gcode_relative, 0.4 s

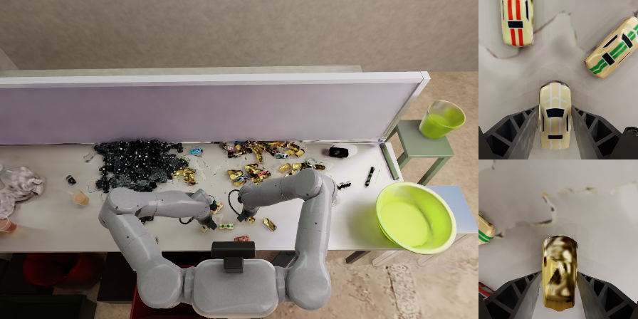R 358 -53 38, 0 4 -100, 71 -71 -3, 30. L 320 146 35, 0 -3 -100, -70 -71 3, 29. Camera -112 -24 1333, 52 1 -85, 0 -100 -1

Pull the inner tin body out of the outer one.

T1 G91 G1 X0.1 Y-0.1 Z-6.0 A-1.5 B0.1 C0.0 S0.0
T2 G91 G1 X-0.5 Y1.0 Z-7.0 A1.1 B0.1 C0.0 S0.3
